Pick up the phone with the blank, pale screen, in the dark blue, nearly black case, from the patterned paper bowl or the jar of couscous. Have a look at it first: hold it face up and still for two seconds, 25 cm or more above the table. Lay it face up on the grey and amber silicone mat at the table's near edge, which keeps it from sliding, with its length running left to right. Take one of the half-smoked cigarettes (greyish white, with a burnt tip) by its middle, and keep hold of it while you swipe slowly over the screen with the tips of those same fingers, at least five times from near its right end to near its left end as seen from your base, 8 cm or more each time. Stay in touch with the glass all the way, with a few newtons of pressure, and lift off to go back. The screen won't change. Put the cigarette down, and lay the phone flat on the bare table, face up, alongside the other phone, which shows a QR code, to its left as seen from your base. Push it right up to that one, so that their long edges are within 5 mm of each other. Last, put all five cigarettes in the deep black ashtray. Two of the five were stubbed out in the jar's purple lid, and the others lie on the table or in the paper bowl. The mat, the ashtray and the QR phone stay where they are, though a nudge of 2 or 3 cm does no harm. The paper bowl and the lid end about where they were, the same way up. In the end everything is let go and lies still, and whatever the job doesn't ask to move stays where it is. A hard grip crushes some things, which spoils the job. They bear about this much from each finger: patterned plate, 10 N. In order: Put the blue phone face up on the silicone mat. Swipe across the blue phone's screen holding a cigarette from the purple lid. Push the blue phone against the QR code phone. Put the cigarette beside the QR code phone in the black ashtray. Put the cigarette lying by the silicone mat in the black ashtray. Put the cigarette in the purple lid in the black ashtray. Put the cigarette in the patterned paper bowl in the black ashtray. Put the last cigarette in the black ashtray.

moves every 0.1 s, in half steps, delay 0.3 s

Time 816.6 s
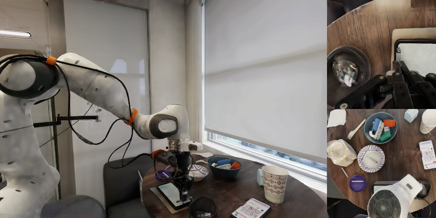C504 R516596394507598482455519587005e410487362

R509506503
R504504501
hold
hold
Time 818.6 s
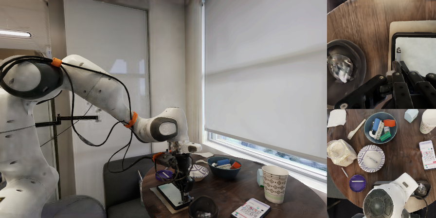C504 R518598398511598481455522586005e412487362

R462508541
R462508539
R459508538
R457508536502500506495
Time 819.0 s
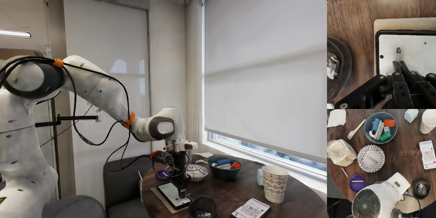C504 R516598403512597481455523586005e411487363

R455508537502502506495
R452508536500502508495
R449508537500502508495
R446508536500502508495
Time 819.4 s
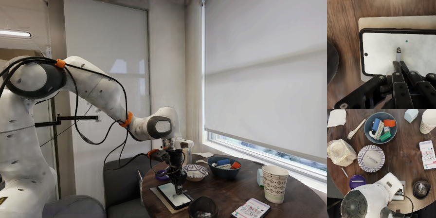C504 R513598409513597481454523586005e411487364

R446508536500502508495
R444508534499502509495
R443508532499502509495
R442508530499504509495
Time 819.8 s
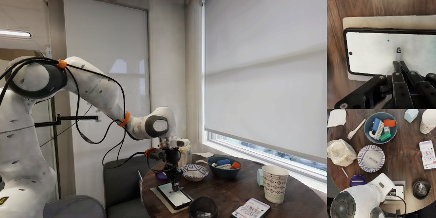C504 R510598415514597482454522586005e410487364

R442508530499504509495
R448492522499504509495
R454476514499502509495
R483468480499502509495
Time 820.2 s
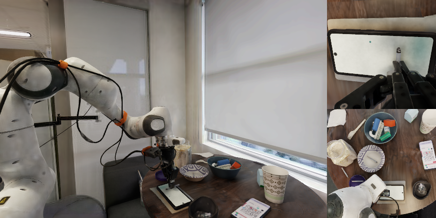C504 R505598421514597482454522586005e409487365

R513460448499502509495
R552466396499502509495
R581476356500500508495
R581498349499498509495
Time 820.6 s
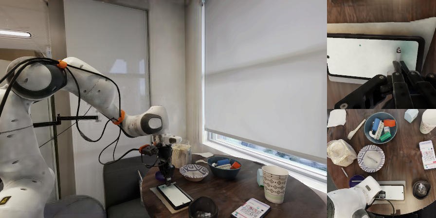C504 R503597422513597482455522586005e408487364

R572514360500496506495
R543522417499494504495
R522528464501494502495
R504526492499492503495
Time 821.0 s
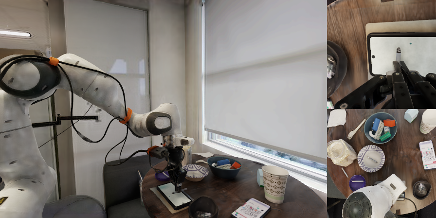C504 R514594403511598481457522588005e409487362

R498522501499492503495
R497518503501494502495
R495516506
R491514511
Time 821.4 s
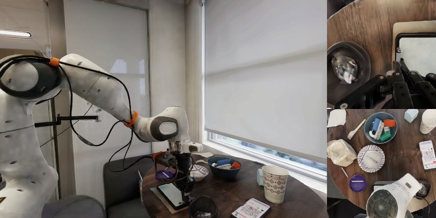C504 R519598395510598481457521587005e411487362

R486514517
R479512527
R474512537
R467510544
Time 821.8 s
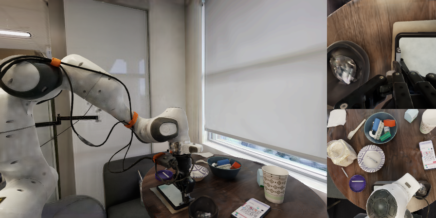C504 R519598396511598481456522587005e412487362

R466508544
R463508543
R461508542
R460508540
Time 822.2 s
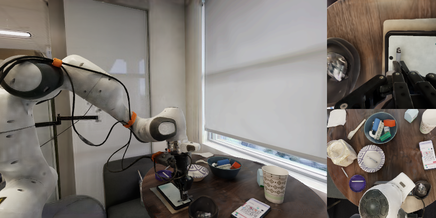C504 R517598401512598481455522586005e411487362

R457508538
R456508539500502506495
R453508538500502506495
R451508536500502508495
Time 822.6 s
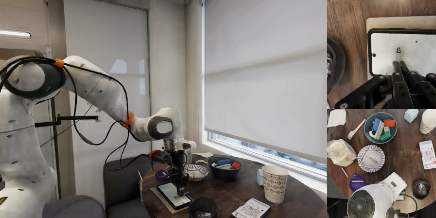C504 R515598406513597482454522586005e411487363

R448508535500502508495
R446508534499502509495
R446508534499502509495
R444508534499502509495
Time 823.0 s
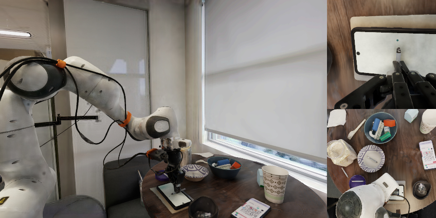C504 R511598413514597482454522586005e410487364

R443508532499502509495
R442508530499504509495
R442508530499504509495
R448492522499504509495
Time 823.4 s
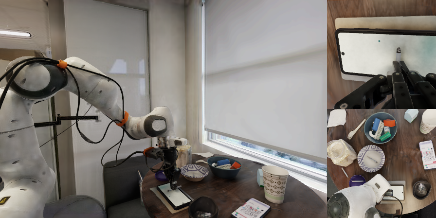C504 R508598417514597482454522586005e410487364

R454476514499502511495
R483468480499502509495
R513460448499502509495
R552466398498502507495
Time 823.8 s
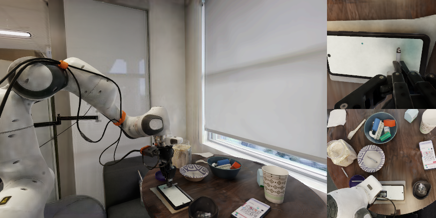C504 R503598423514597482454522586005e408487365

R581476356499500509495
R582498347499498509495
R574514360498496507495
R545516415499494504495
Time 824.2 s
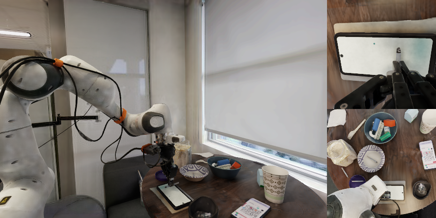C504 R509594413512598482457522587005e408487363

R522514464501492504495
R506508494501492502495
R501502502501492502495
R499500503501494502495
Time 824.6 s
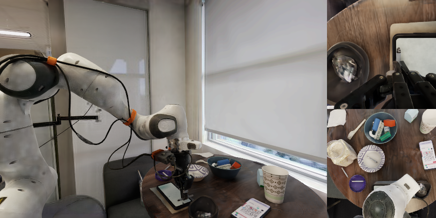C504 R518596395510598481457521588005e410487361

R499500503501494502495
hold
hold
hold
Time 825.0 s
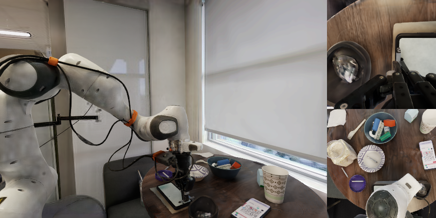C504 R518596395510598481456521587005e411487361

hold
hold
hold
hold
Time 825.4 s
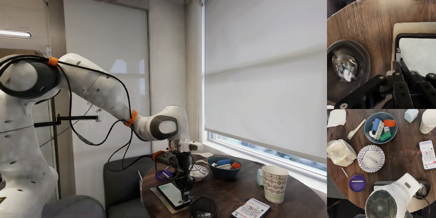C504 R518596395510598481454521586005e411487361

hold
hold
hold
hold
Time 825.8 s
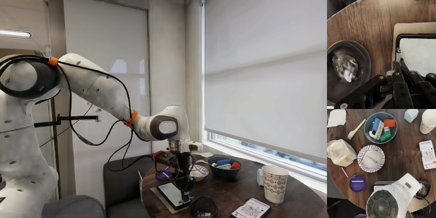C504 R518596395510598482454521587005e411487361

R500504500500498500495
R500512500
R500516500
R499520498
R498522501
R496522501
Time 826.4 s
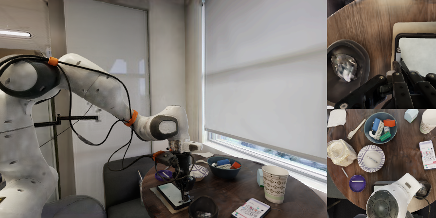C504 R519597395510598482454520586005e411487361

R492516507
R488514514
R482512524
R477510532
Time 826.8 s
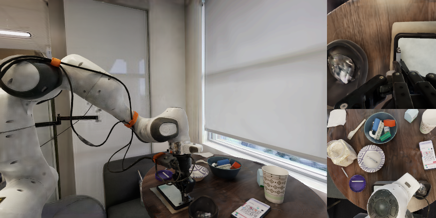C504 R519598396510598482454520586005e412487362

R472508538
R466508540
R464506540
R462506539
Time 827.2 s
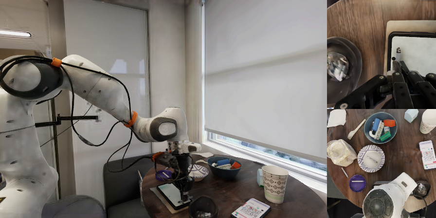C504 R517598399510598483452520585005e411487362

R459506538496504501495
R459506536496506501495
R456506535497506503495
R456506533497506503495
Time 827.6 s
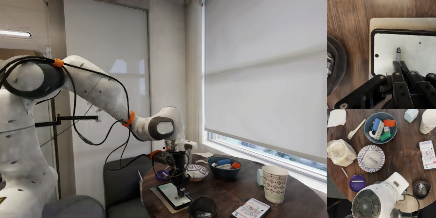C504 R515598406511598483451520585005e411487363

R453506529495506504495
R453506529495506504495
R450506528495508504495
R448506529495508504495
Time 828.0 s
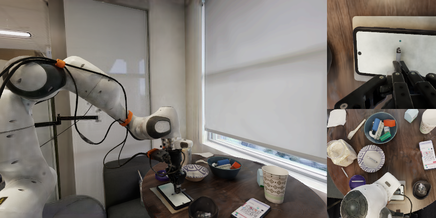C504 R512598412512598484451520585005e410487364

R448506527495508504495
R448506527495506504495
R448506527495506504495
R447506525495506504495
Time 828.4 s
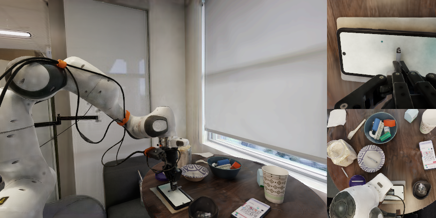C504 R508598417512598484451520585005e410487364

R453490517495508504495
R459476509495508504495
R490466474495508504495
R518458444494506502495
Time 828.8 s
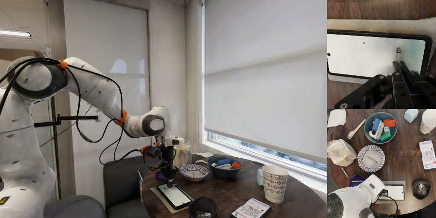C504 R503598423511598484451519585005e409487365

R559466394494506502495
R586478352494504502495
R587500343494502502495
R578516354494502502495
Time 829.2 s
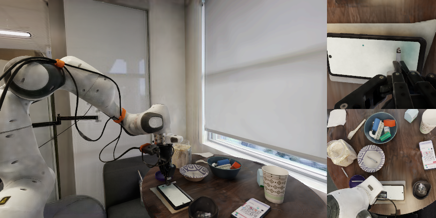C504 R505595419511598484452519586005e408487364

R550524411
R525530459
R509528489496496499495
R502524499495496497495
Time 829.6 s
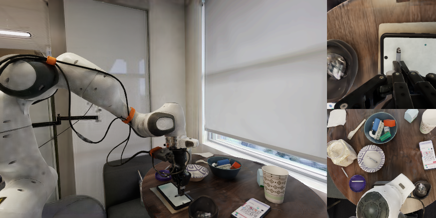C504 R517595396509598484455519587005e409487362

R499520498495496497495
R497518499495498497495
R494514506495498497495
R489512512495498497495
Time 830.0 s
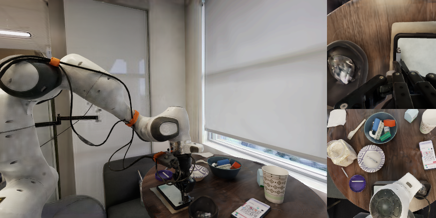C504 R518598396509598484454518587005e412487362

R482512522
R476510530
R471508536
R468508537496504499495
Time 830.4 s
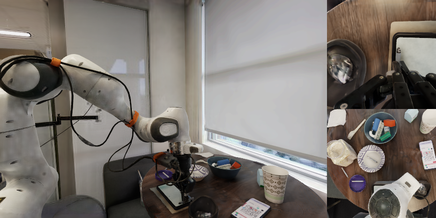C504 R518598397509598484453519586005e412487362

R466506538496504499495
R464506534496504499495
R462506533496506499495
R459506531496506501495
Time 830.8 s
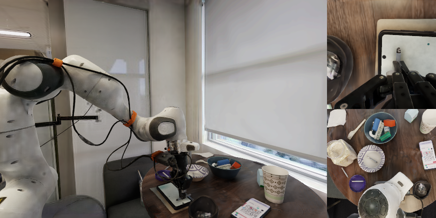C504 R516598403510598484451519585005e411487363

R458506532494506502495
R455506531494506502495
R453506531494506502495
R453506529495506504495
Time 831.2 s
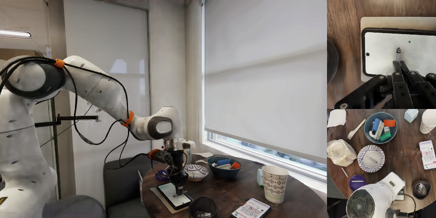C504 R513598409511598484451520585005e411487363

R450506528495506504495
R449506526495508504495
R448506527495508504495
R448506527495508504495
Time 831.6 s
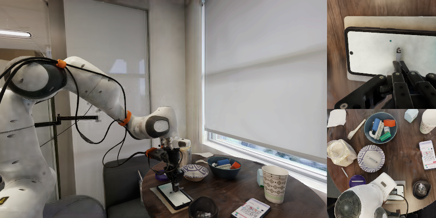C504 R510598415512598484451520585005e410487364

R447506525495506504495
R447506525495506504495
R453490517495506504495
R459476509495508504495
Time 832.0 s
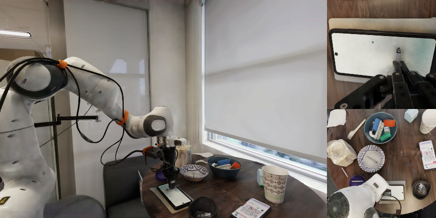C504 R506598420512598484451520585005e409487365

R468474499494508502495
R477476494494508502495
R481482493494508502495
R483488493494506502495
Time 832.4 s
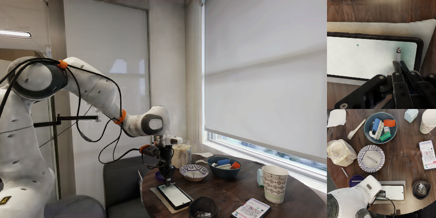C504 R502597423511598484451519585005e408487365

R484490495494506502495
R484490495494506502495
R488490495496506501495
R494492495
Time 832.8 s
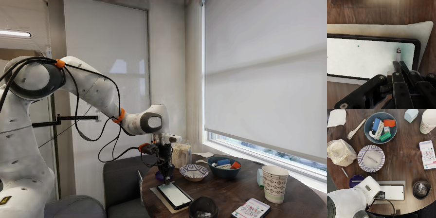C504 R501596423511598484451520585005e407487364

R499496496
R503500495
R503502497
R503502497
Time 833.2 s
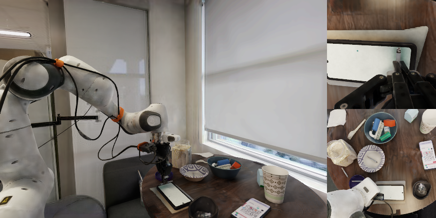C504 R499595423510598482453521586005e406487364

hold
hold
hold
R504488499
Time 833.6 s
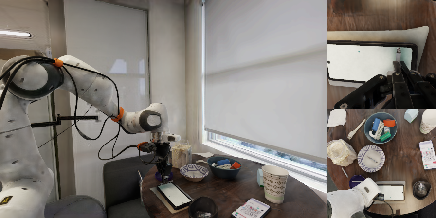C504 R499595422509598482454521586005e406487364

R506474498
R537472491504516499495
R568472483508534500495
R601490475515562502495
R625510472522584504495
R637530476526596504495
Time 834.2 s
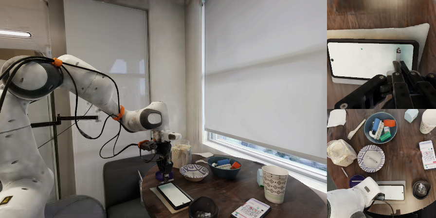C504 R502591421510598482459520589005e408487364

R643540481527602506495
R629548491525590505495
R617552499524580503495
R582552508519556500495
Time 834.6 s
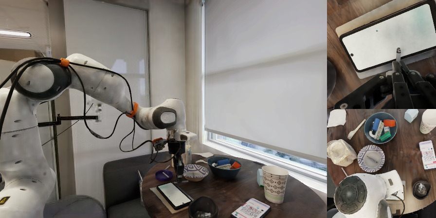C504 R519592414503599489502511599005e417489365

R552548513514536498495
R530538516510520497495
R518530517508512498495
R515518514508506498495
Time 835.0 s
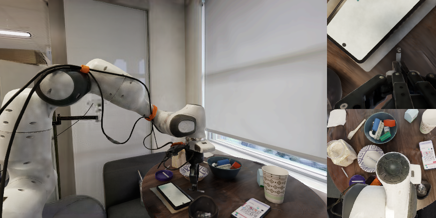C504 R531599412499600496534504594005e429492367

R515512514508504498495
R515508514507504496495
R514506512507504496495
R514506512507504496495
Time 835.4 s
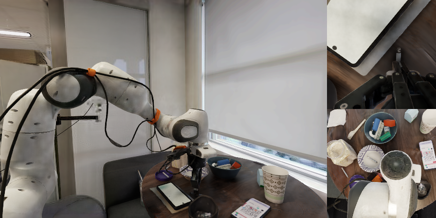C504 R532602412498600496537504593005e431493367

R512506513507502496495
R509508510506502498495
R506506505
R503504501
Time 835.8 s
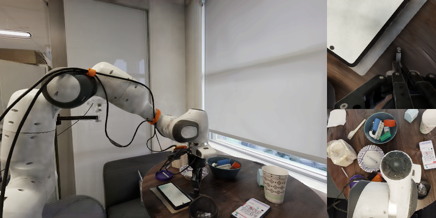C504 R533602413499600497538503592005e431493367

hold
hold
hold
hold
